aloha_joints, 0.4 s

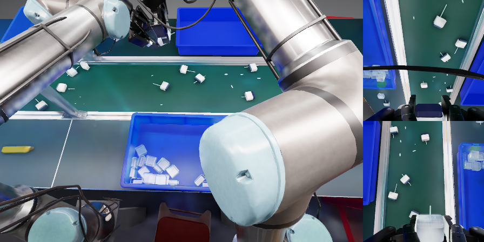R joints 116 -60 49 -74 -99 -63, 570 58 345, 0 -18 -98, -100 0 0, 44. L joints 71 -79 92 -118 -127 66, 570 97 321, 0 -63 -77, 100 1 -1, 43. Camera 74 -7 765, 41 2 -91, 2 -100 -1
[1.237, -1.379, 1.611, -2.055, -2.215, 1.151, 0.49, 2.024, -1.042, 0.851, -1.300, -1.735, -1.104, 0.50]

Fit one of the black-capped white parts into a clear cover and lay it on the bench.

[1.231, -1.380, 1.606, -2.062, -2.219, 1.146, 0.12, 2.025, -1.041, 0.847, -1.298, -1.731, -1.105, 0.04]
